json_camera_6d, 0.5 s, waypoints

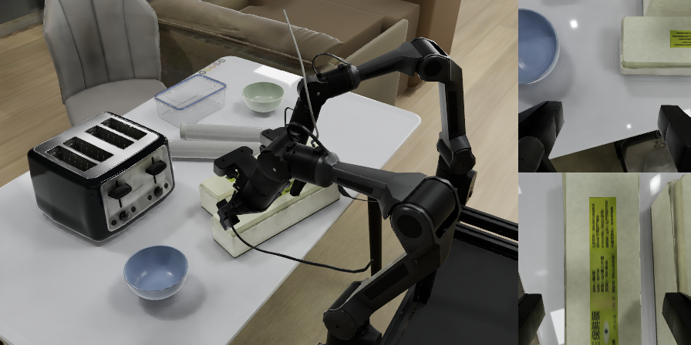R 49 15 1347, -29 88 37, -63 -47 62, 87. L -28 80 1143, -30 48 82, 78 -37 50, 71. Camera 939, 0 -80 -60
{"right": {"position": [0.049, 0.015, 1.347], "rotation": [-0.723, 0.055, -0.689, -0.628, -0.467, 0.622], "gripper": 0.087}, "left": {"position": [-0.028, 0.080, 1.143], "rotation": [-0.545, -0.795, 0.266, 0.781, -0.367, 0.504], "gripper": 0.071}}

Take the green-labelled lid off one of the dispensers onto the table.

{"right": {"position": [0.049, 0.042, 1.366], "rotation": [-0.722, 0.048, -0.691, -0.631, -0.456, 0.628], "gripper": 0.087}, "left": {"position": [-0.028, 0.081, 1.142], "rotation": [-0.546, -0.793, 0.270, 0.782, -0.366, 0.504], "gripper": 0.070}}
